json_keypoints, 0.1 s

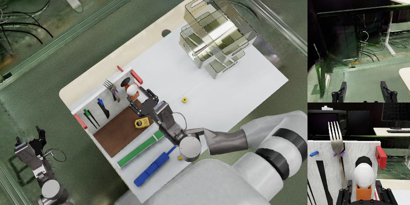R 402 -135 249, 99 5 -12, 5 -100 0, 48. L 577 246 120, 95 -13 -27, -14 -99 -3, 70. Camera 109 34 1206, 23 -20 -95, -64 -77 0
{"right": {"points": [282.6, -141.1, 262.9, 399.7, -100.7, 248.7, 403.4, -168.5, 248.4]}, "left": {"points": [462.8, 261.3, 152.0, 570.9, 201.1, 118.5, 583.7, 290.4, 120.8]}}

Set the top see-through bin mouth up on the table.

{"right": {"points": [256.7, -146.4, 265.0, 373.1, -103.8, 250.7, 377.9, -172.2, 250.6]}}
